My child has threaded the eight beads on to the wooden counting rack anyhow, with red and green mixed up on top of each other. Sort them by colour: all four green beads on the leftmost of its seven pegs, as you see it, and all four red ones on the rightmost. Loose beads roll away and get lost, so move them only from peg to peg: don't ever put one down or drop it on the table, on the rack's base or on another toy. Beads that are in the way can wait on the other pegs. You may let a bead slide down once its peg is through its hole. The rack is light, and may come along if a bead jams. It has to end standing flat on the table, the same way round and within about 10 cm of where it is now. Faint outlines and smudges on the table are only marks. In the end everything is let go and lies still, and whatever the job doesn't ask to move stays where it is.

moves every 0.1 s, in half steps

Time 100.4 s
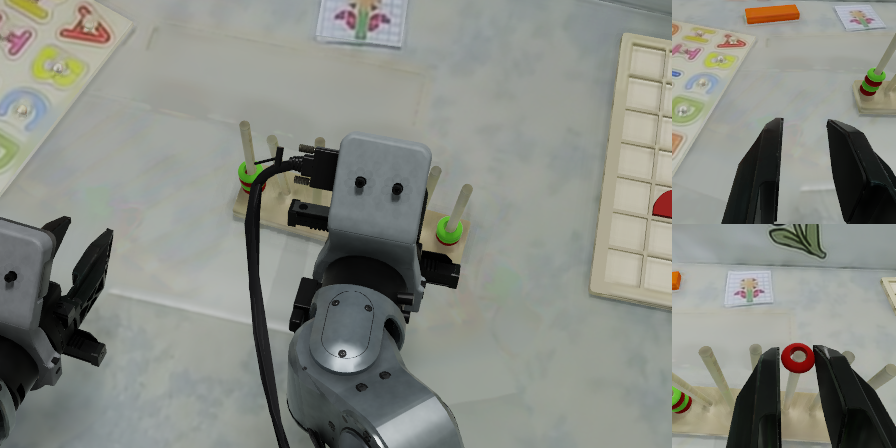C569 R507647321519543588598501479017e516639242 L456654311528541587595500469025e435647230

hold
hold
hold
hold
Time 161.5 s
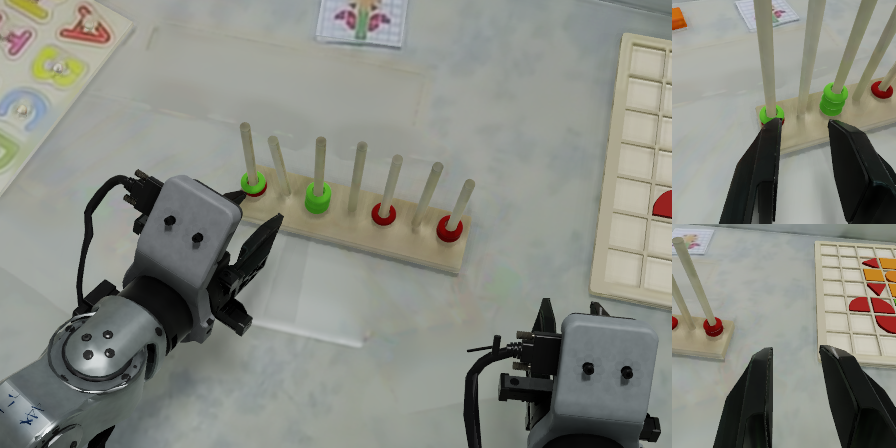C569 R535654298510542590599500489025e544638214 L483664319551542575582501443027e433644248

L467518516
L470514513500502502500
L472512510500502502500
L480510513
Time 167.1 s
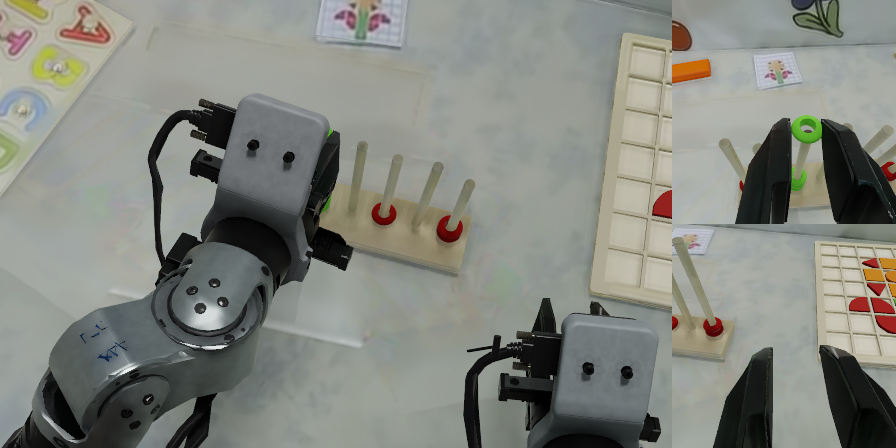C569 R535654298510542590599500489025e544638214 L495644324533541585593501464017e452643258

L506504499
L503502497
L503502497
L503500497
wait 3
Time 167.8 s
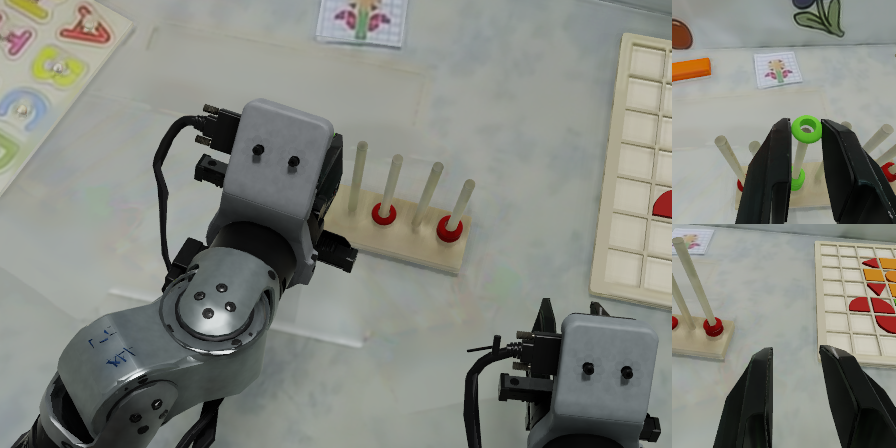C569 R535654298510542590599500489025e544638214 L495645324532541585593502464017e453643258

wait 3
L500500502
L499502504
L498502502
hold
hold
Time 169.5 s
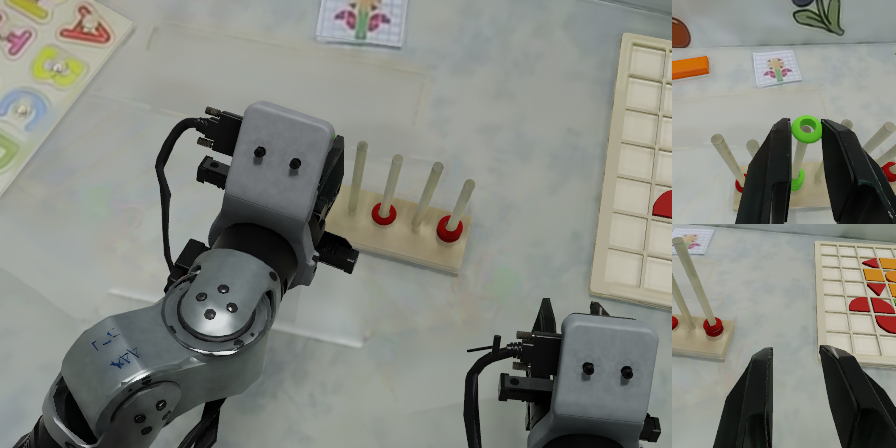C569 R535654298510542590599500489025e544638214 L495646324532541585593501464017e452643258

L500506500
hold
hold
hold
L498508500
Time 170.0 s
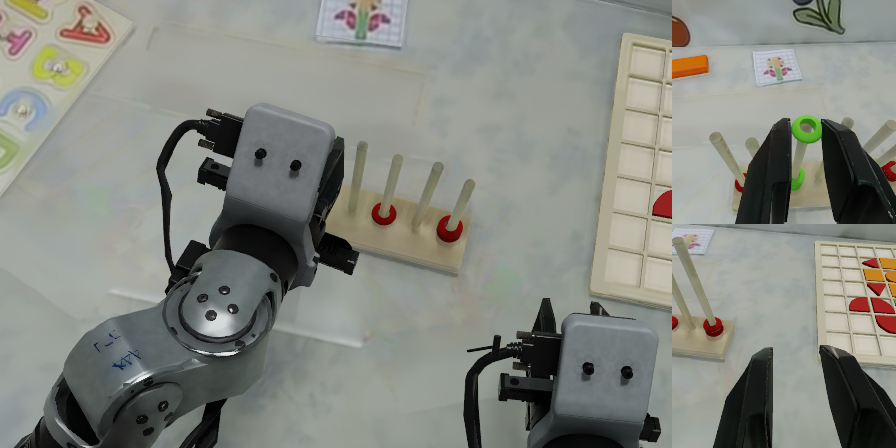C569 R535654298510542590599500489025e544638214 L495647324532541585593501464017e452644257

L498514500
L500510500498502500514
L502504500500502500508
hold
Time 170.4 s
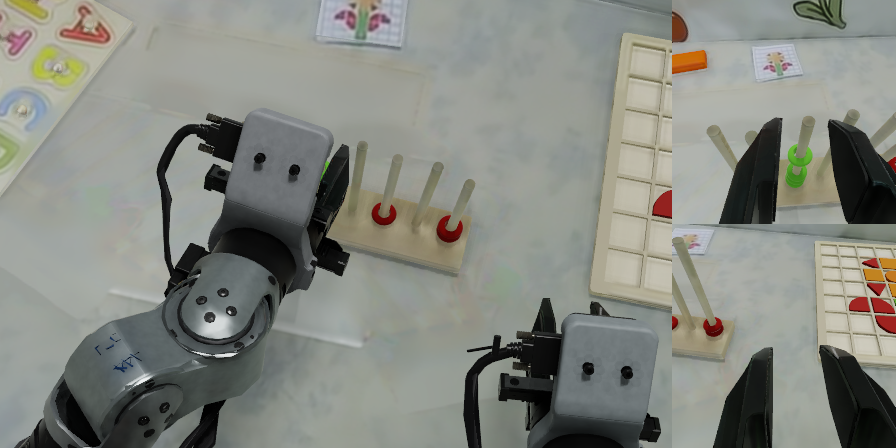C569 R535654298510542590599500489025e544638214 L495648324533541585593502464026e451644257

hold
hold
hold
L492500483
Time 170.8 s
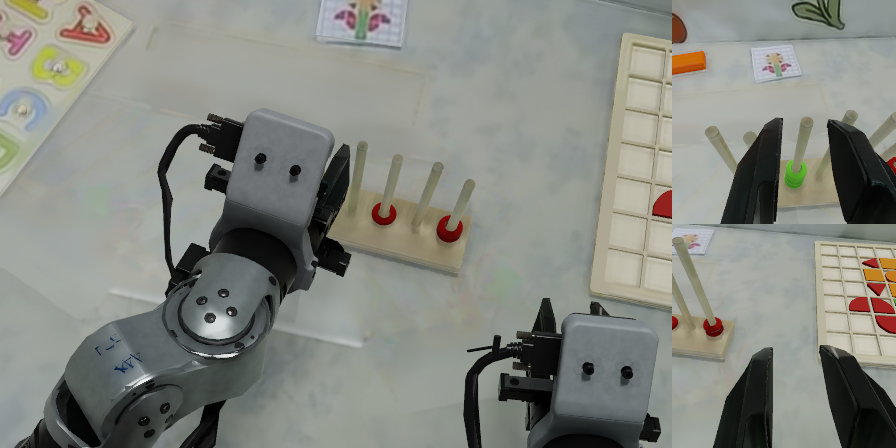C569 R535654298510542590599500489025e544638214 L495649324533541585593501463026e450644256

L486500466
L472516467500508500500
L460536476502518500500
L466534487502518498500
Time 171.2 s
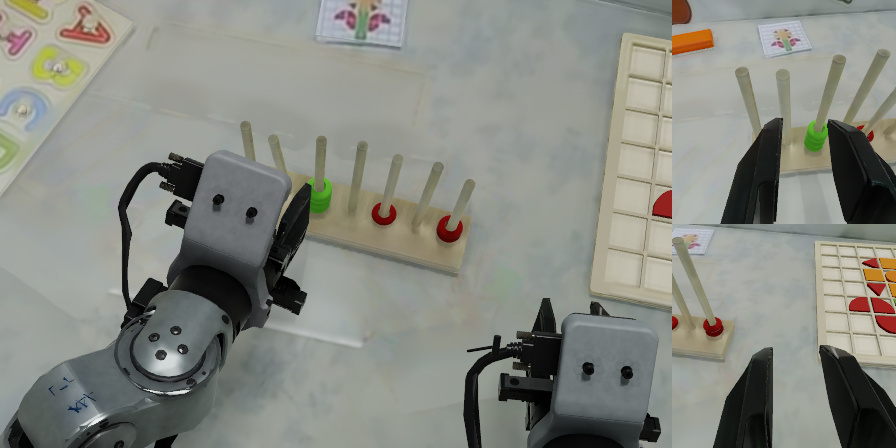C569 R535654298510542590599500489025e544638214 L488655319536543583591503459026e443645251

L472532496503520495500
L470536503503522495500
L462540506502516500500
L473534508502514498500
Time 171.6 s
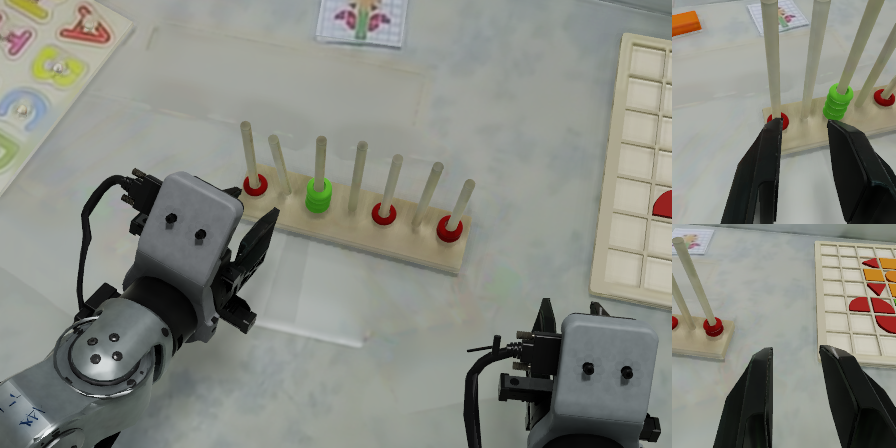C569 R535654298510542590599500489025e544638214 L483662318546543578585502448026e434644248

L476530511502512498500
L474532514502510500500
L478526511502508498500
L481520508500506500500
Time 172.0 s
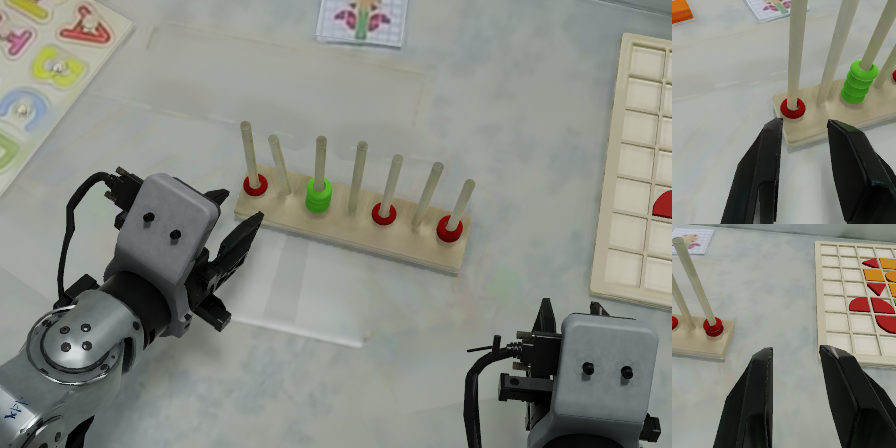C569 R535654298510542590599500489025e544638214 L480667320552542574581501442026e431643248

L483516508
L490512510
L499508515
L503506516
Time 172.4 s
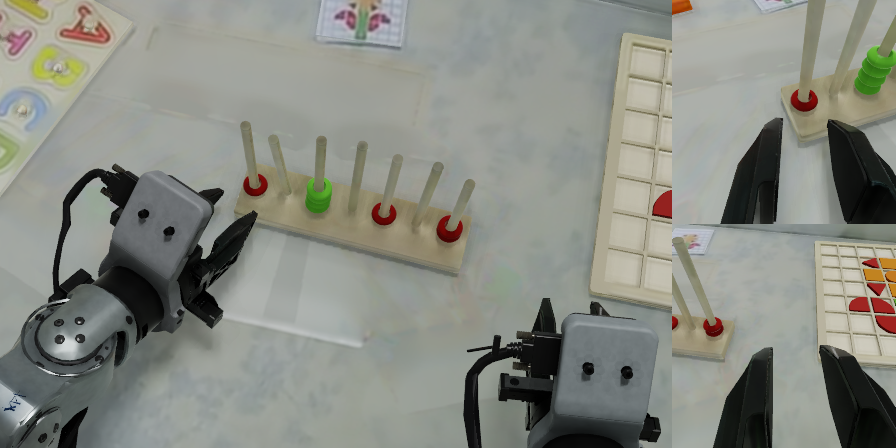C569 R535654298510542590599500489025e544638214 L479669321553543573581501441026e431643248

L507506513
L502504510
L501500506
L499498504
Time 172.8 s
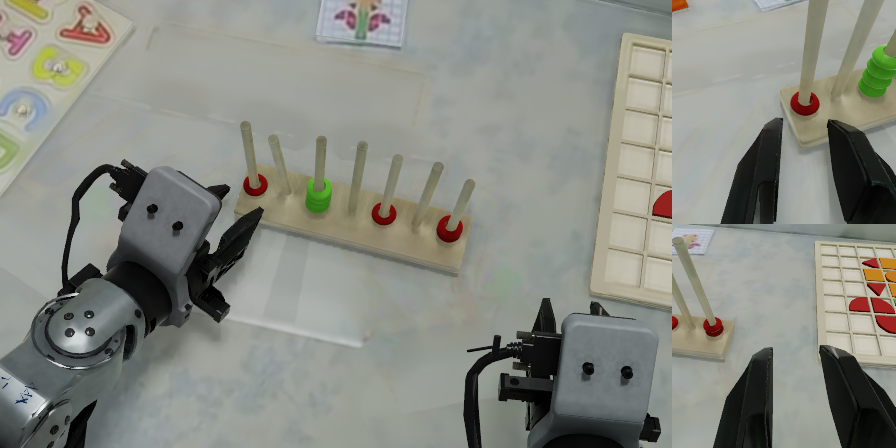C569 R535654298510542590599500489025e544638214 L480671322553543573581502441026e432643250

L499496504
L499496504
L499496504
L498496502
L498496502
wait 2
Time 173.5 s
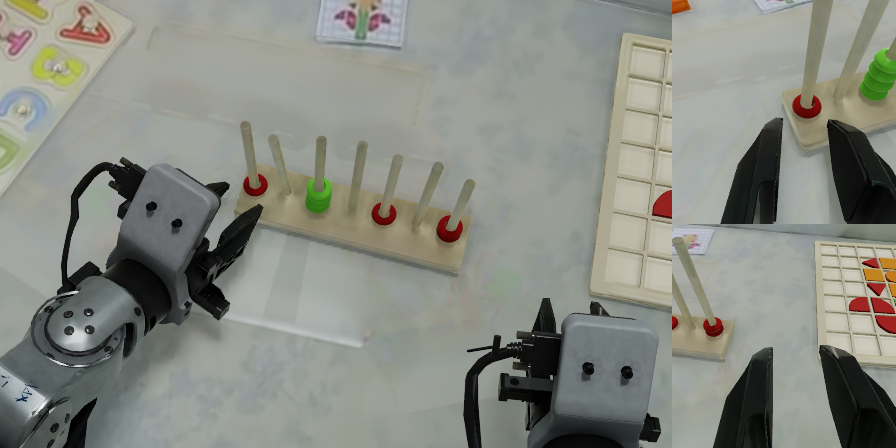C569 R535654298510542590599500489025e544638214 L480670323553542574581502441026e433643250

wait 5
L501500504500502500500
L504500507
L507502515
L510506518
L509508514
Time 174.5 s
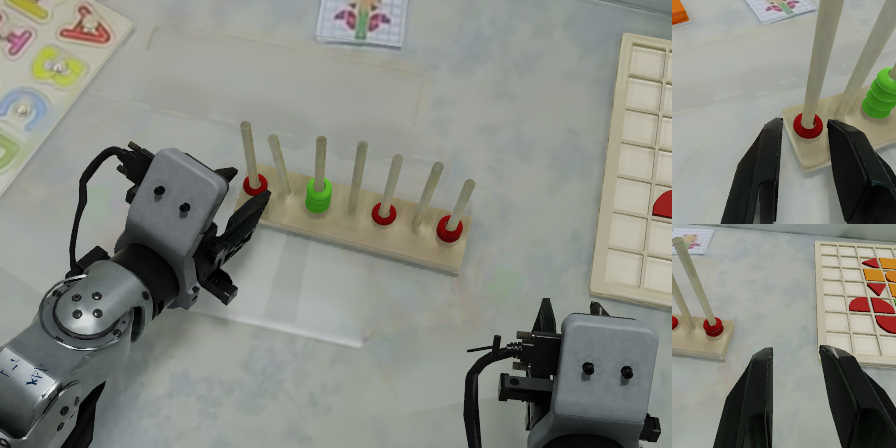C569 R535654298510542590599500489025e544638214 L481670326553542574581501441026e434643252

L506508509
L503506503
L502504502
L502504500500500500485
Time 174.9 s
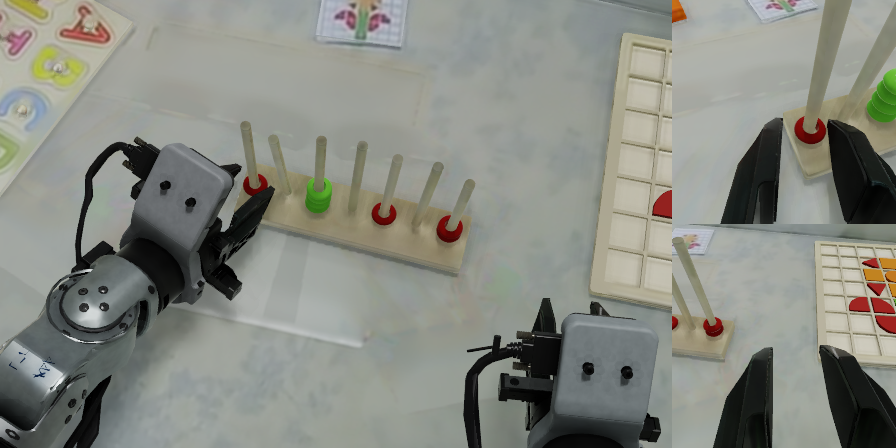C569 R535654298510542590599500489025e544638214 L482670327553542574581501441022e435643253

L502502500500500500485
L502502500502502500492
L500502500500502500494
L500502500500500500494
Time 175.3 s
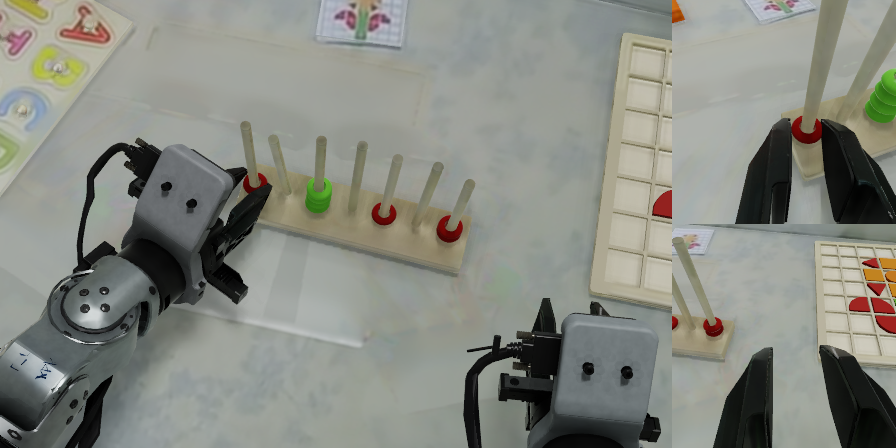C569 R535654298510542590599500489025e544638214 L482670326554541574580501441017e435643253

L500500500500500500494
L498486500500500500504
L498468498
L500440500
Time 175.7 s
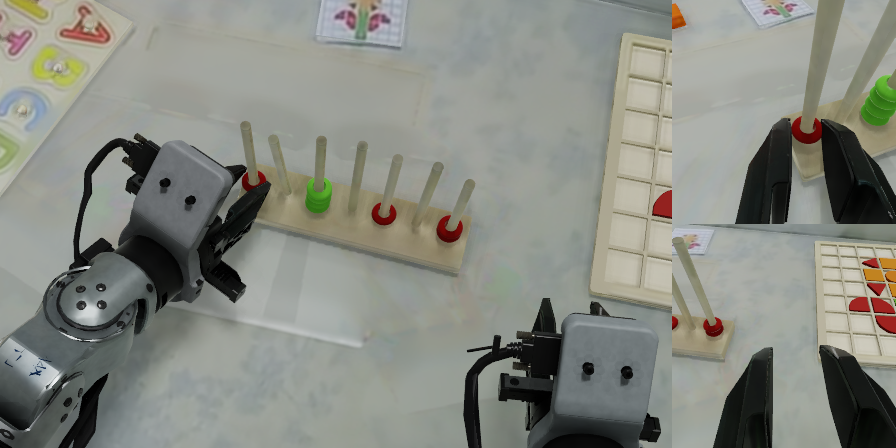C569 R535654298510542590599500489025e544638214 L482667326554542573580502440017e434642254

L500420502
L502408502
L500404500
L500414498
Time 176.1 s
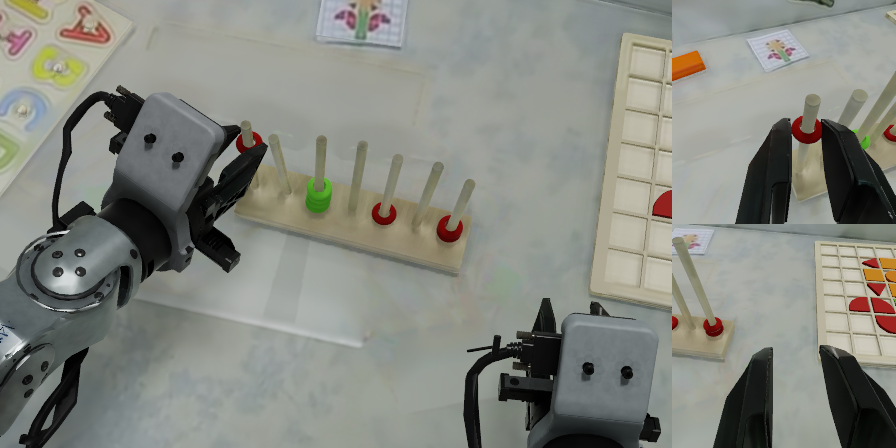C569 R535654298510542590599500489025e544638214 L482652327554541574580502440017e433639257

L500424498
L503448497
L505466497498496500500
L533484491498486500500
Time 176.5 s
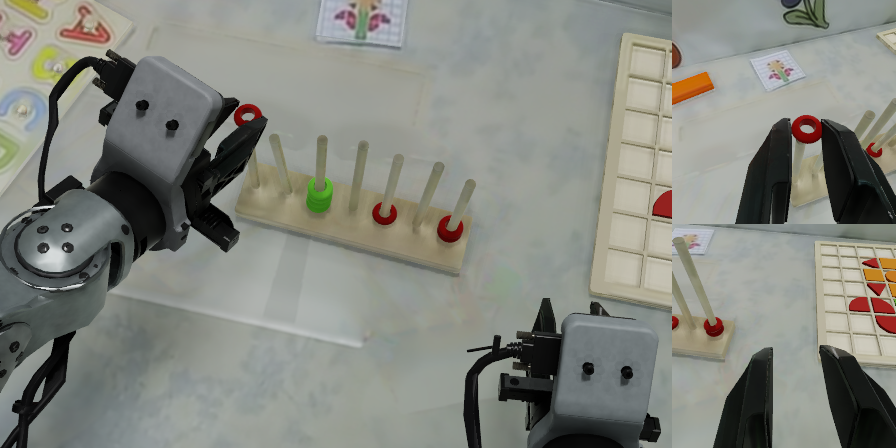C569 R535654298510542590599500489025e544638214 L484643327552542575581502442017e435638261

L560492483500480498500
L550498485500484500500
L544500488501482504500
L549500489503480503500
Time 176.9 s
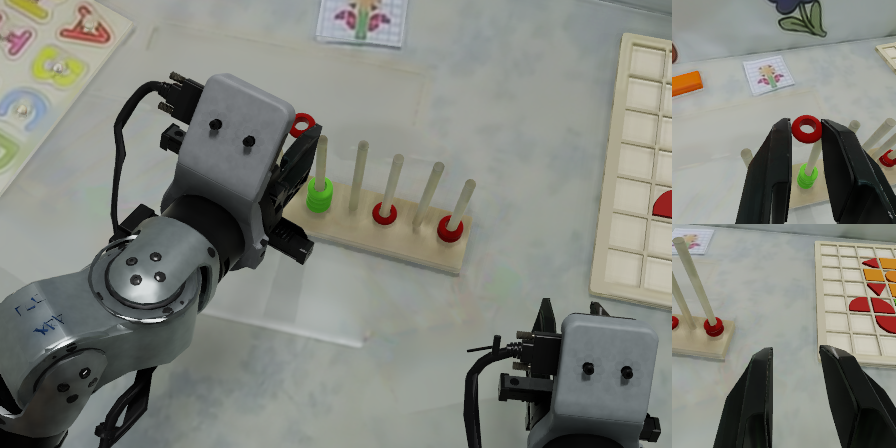C569 R535654298510542590599500489025e544638214 L494642324545541579587501451017e446641261

L552502486500484500500
L535506492501484504500
L534504495500488502500
L535504492502490502500
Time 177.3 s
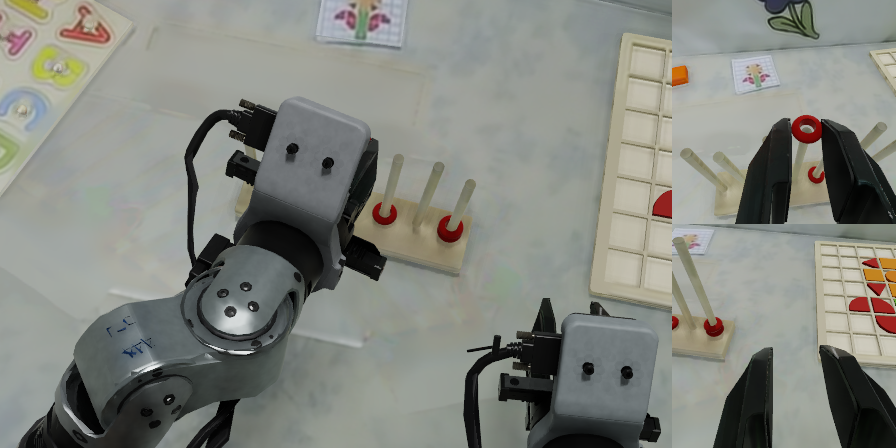C569 R535654298510542590599500489025e544638214 L501643322537542583591501458017e455642260

L529504493502490502500
L525502494502492502500
L521500495
L518500496500496500500
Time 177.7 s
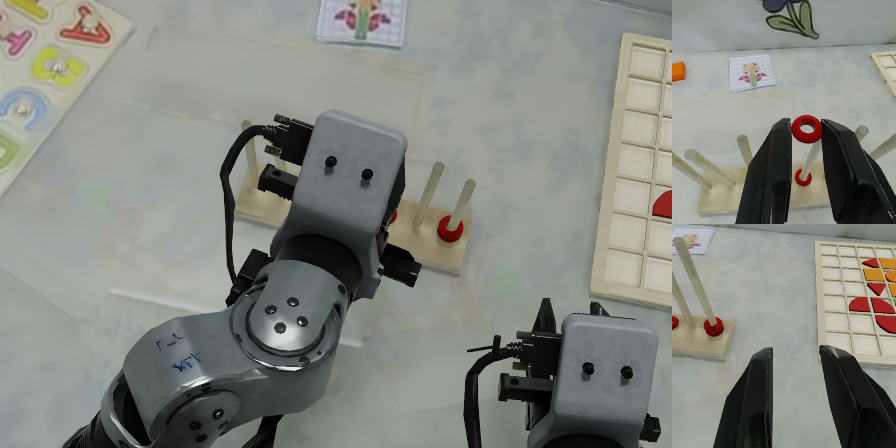C569 R535654298510542590599500489025e544638214 L505643321533542585593502463017e459642259

L516504497
L516506497502498500500
L516508497502498500500
L513506495
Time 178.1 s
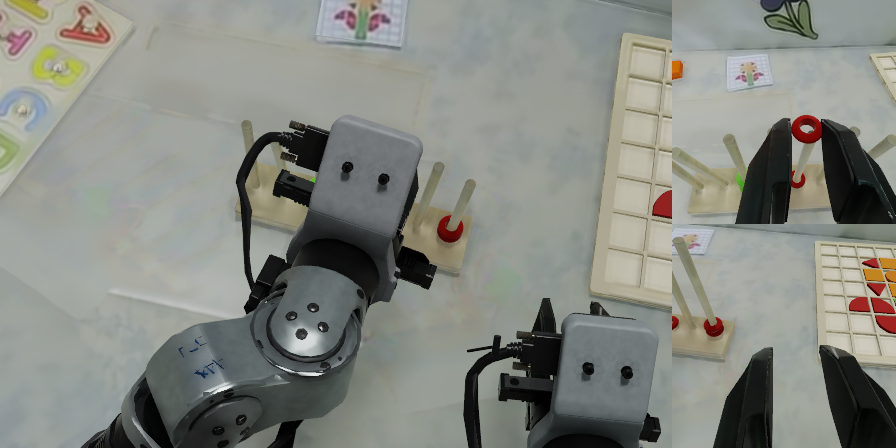C569 R535654298510542590599500489025e544638214 L507644321532541586594502465017e461642258

L509504496
L505502497
L505502495
L505500495
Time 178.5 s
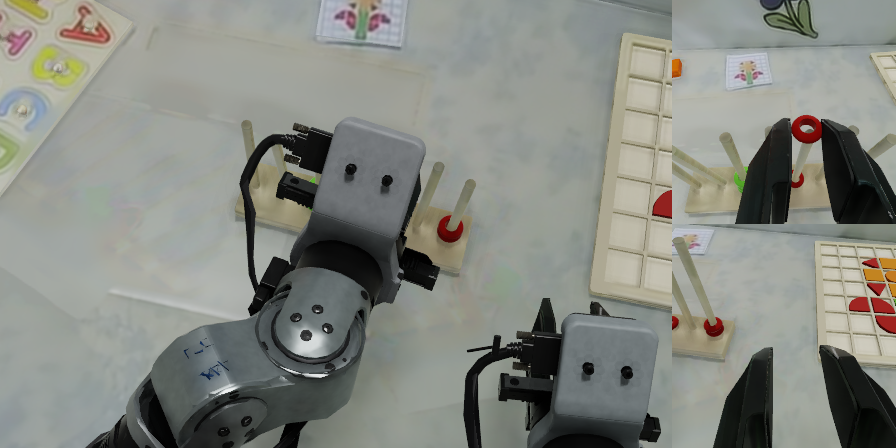C569 R535654298510542590599500489025e544638214 L507645321531541586594502465017e461642258

L505500497
L505498497
hold
hold
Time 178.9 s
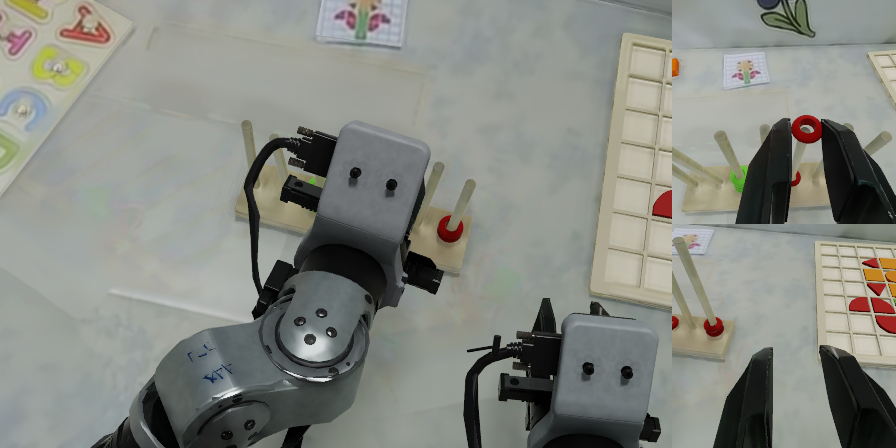C569 R535654298510542590599500489025e544638214 L507645321532541585593502465017e461642258

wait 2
L498502502
L499502504
L498502502
L498504502
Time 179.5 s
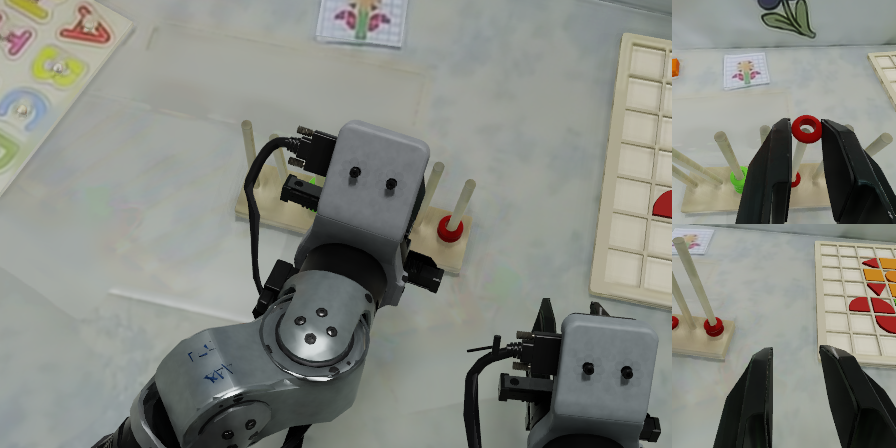C569 R535654298510542590599500489025e544638214 L507645321532541586594501465017e461642258

L498504502
L498504502
L498504500
hold
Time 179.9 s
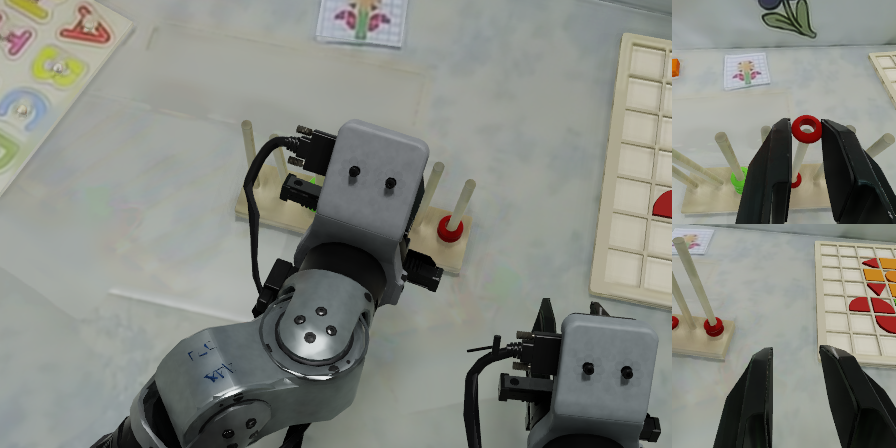C569 R535654298510542590599500489025e544638214 L507645321531541586594502465017e461642258

L498504500
hold
L500504500
L500506500
L500508500
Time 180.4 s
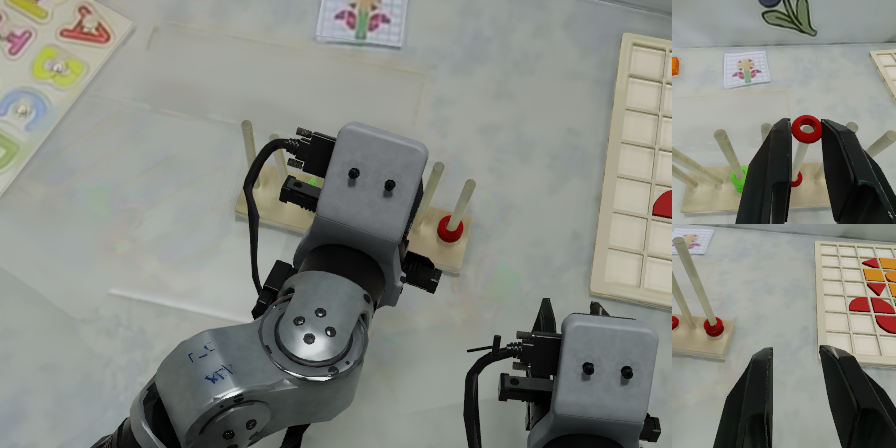C569 R535654298510542590599500489025e544638214 L507646321531541586594502465017e461642258

L500508500
L500506500
hold
hold
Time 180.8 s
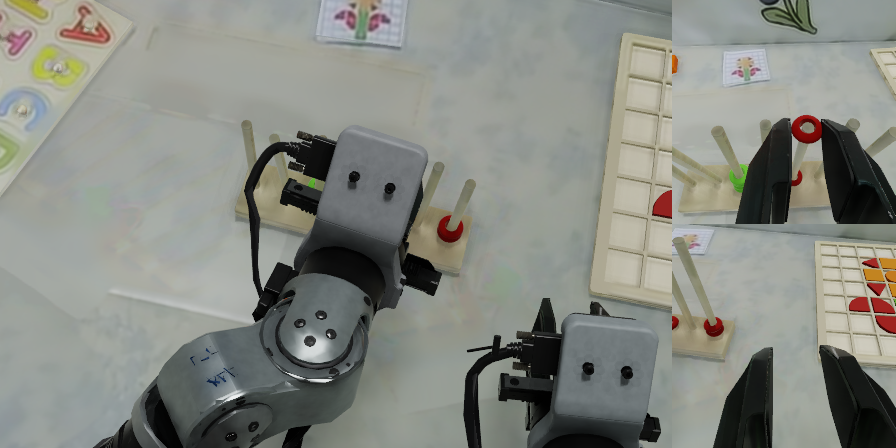C569 R535654298510542590599500489025e544638214 L507647321531541586594502465017e460642257

hold
hold
L498506500
L500512500
L500510500500500500514
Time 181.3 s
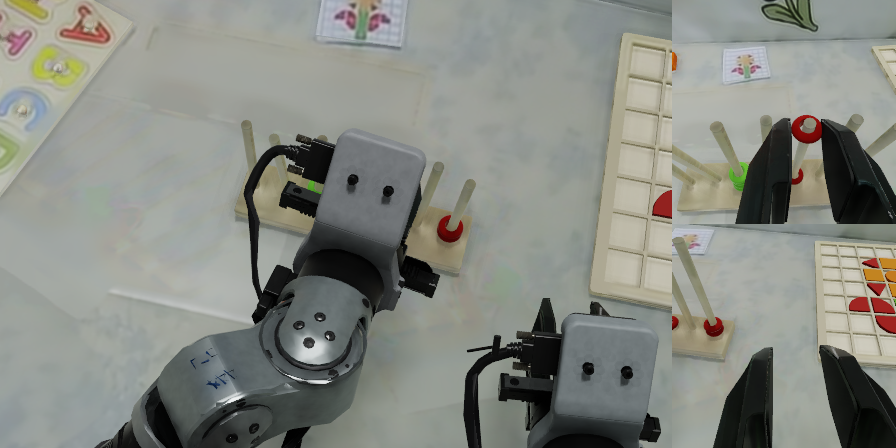C569 R535654298510542590599500489025e544638214 L507648321531541586594502465019e460643257

L500504500500500500508
hold
hold
hold
